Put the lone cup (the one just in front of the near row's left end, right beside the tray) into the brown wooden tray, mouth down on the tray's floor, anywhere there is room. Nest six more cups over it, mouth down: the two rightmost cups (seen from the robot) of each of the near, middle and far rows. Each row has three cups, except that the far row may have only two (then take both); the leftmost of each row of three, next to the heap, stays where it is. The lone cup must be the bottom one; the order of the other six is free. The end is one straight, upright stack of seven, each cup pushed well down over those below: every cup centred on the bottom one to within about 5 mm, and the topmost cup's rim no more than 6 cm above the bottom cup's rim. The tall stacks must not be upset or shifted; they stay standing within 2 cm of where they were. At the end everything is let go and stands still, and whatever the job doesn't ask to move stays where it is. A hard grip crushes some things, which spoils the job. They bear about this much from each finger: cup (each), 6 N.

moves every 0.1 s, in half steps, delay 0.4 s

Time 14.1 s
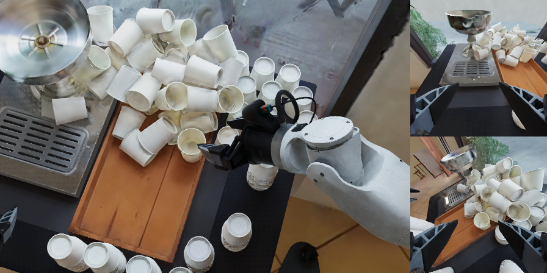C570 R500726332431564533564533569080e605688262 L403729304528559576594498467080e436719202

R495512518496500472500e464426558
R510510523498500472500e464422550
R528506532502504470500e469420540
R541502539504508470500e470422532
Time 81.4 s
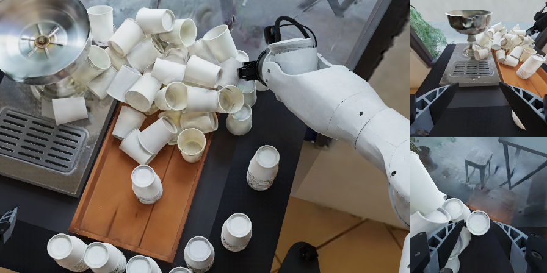C570 R532753383491587549598500518054e574665291 L403729304528559576594498467080e436719202

R500506500500498500488
R500502500500498500488
R502500500500500500492
hold
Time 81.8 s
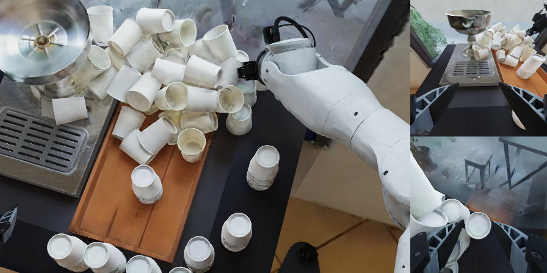C570 R532755384491587549598500518054e573666291 L403729304528559576594498467080e436719202

hold
hold
hold
hold
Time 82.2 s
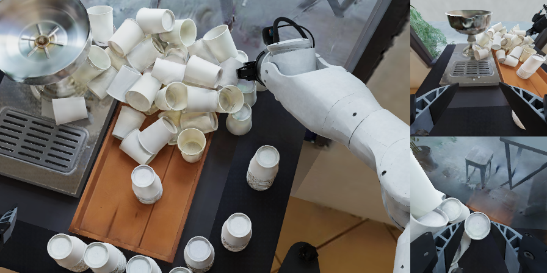C570 R532755384490587549598500519044e573666291 L403729304528559576594498467080e436719202

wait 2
R502464500
R502428500
R500396506
R500386506
R497392482
R497402460
R497418434
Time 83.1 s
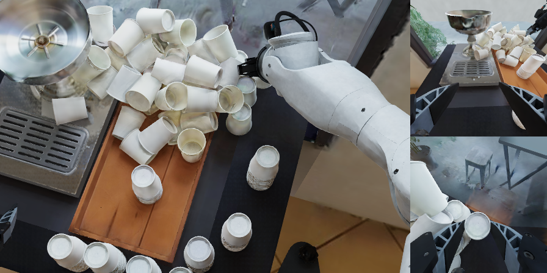C570 R532745383491587548598500518044e577661290 L403729304528559576594498467080e436719202

R499426424
R498432418
R498432420
R497456456
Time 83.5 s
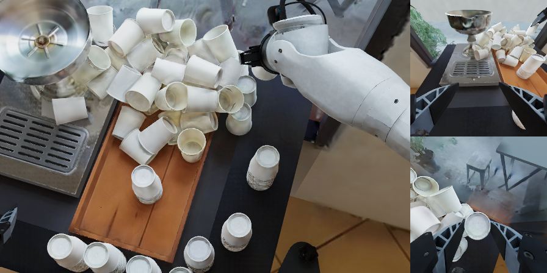C570 R532727375491587548598500518044e586651287 L403729304528559576594498467080e436719202

R501480490
R502496502
hold
hold
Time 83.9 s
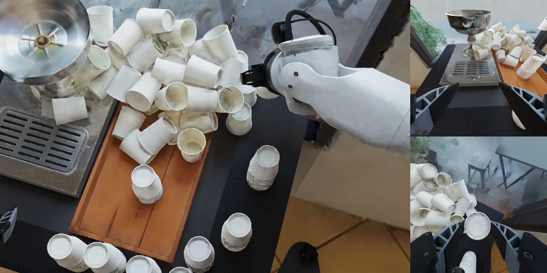C570 R531716360491587549598500519044e595646282 L403729304528559576594498467080e436719202

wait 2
R465500490502492500500e487498507
R381504456502470500500e458494525
R286512401502444500500e417490544
R236522345500426500500e386486552
R331516388500450498500e422490533
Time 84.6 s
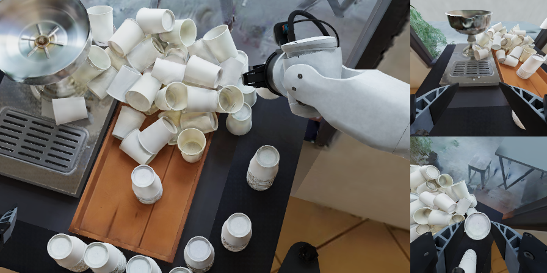C570 R530715360490586549598500519044e593645283 L403729304528559576594498467080e436719202

R354518374500452498500e420492524
R356522354500448498500e414492522
R374522355496452498500e421494517
R448512434498480498500e461498507
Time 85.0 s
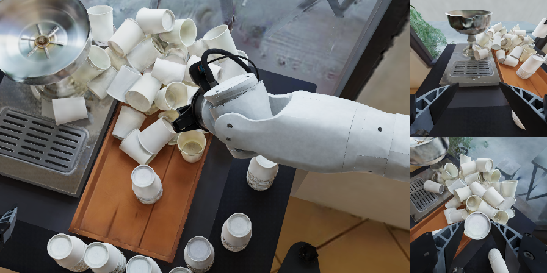C570 R490718338472586542583500555044e580643289 L403729304528559576594498467080e436719202

R489504485
hold
hold
hold
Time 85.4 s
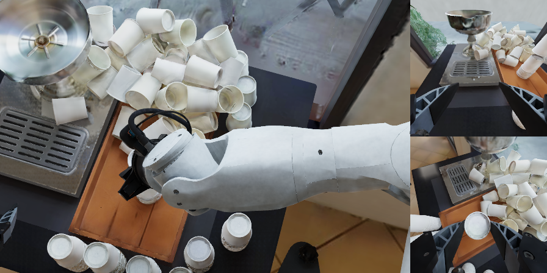C570 R469721317463586534567500574044e568643292 L403729304528559576594498467080e436719202

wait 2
R500524500
R500548500
R500564496
R498564496
R498554496
R498544496
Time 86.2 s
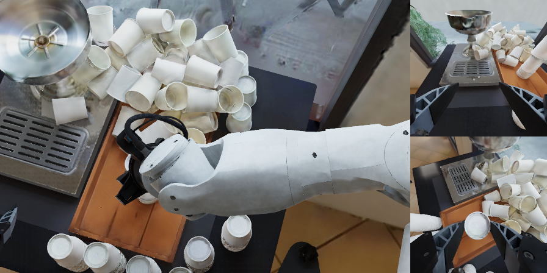C570 R470725317463586534567499574044e567644292 L403729304528559576594498467080e436719202

R498532496
R498526496
R498514498500498500511
R500506500500500500511
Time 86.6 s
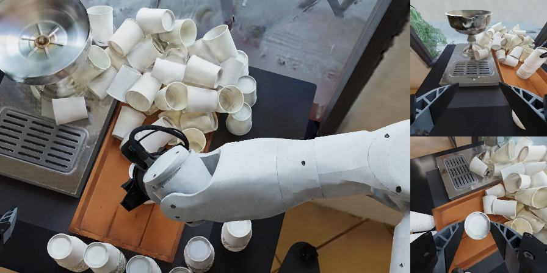C570 R469735317463586534567499574044e565650293 L403729304528559576594498467080e436719202

R500502500498500502508
hold
hold
hold
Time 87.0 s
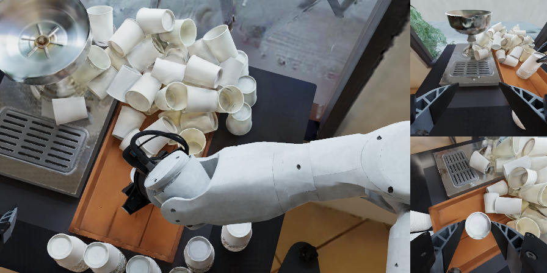C570 R469738317463586534567499575053e565652293 L403729304528559576594498467080e436719202

hold
R506466502
R510432505
R529410518
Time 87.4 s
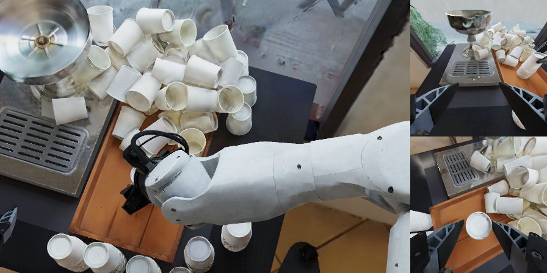C570 R469739317462587533567500575055e566650293 L403729304528559576594498467080e436719202

R548410525
R560410530
R560410530
R537444521
R513476511
